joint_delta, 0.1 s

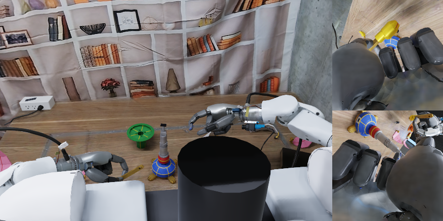R joints -42 -62 -25 -105 31 3 42, 456 -94 235, -47 79 -39, -87 -33 37, 44, tips -35 -146 229, -32 -197 229, -7 -148 128, 12 -151 122, 32 -151 116. L joints 81 59 -3 -112 5 -23 -27, 371 146 135, -24 -64 -73, 96 -24 -11, 5, tips -35 160 224, -36 172 225, -12 147 136, 10 150 133, 29 151 125. Camera -204 71 813, 80 -8 -59, -10 -99 0

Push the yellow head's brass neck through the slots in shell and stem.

R452468535430585415459502t500500500i500501500 L452485535574405441456495t500500500i500500500
